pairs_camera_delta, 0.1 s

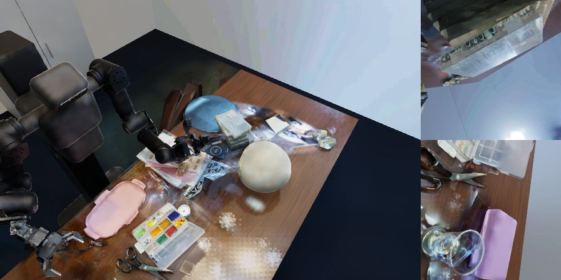R -464 415 913, 76 60 26, -36 72 -60, 107. L 52 -6 1297, 87 -20 46, 38 -34 -86, 44. Camera 1148, 1 -64 -77

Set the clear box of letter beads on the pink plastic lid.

L: position x=+4 y=-1 z=-3 rotation rx=-0.2 ry=+0.7 rz=-0.5 grip=-1
